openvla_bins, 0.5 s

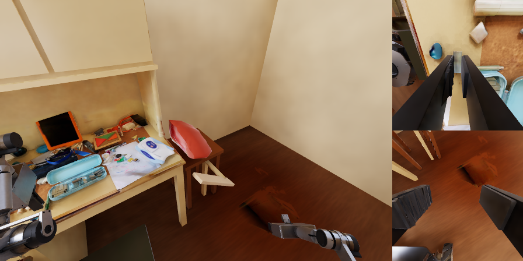R 397 462 762, -1 42 91, 100 0 1, 72. L -621 292 621, 0 82 57, -50 -49 71, 11. Base. Camera 627, 0 -82 -57

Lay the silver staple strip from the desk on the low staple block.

128 128 128 128 128 128 255 134 113 134 128 184 166 28 128 128 128
